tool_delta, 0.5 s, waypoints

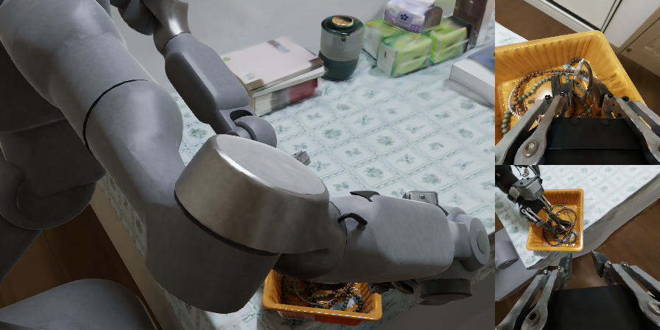R 229 784 647, 1 87 50, 100 -1 -1, 40. L 150 906 772, 49 73 -47, -53 -17 -83, 36. Camera 957, 0 63 77, 100 0 0

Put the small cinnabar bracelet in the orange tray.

R500500500500500500501 L500497501501501500517
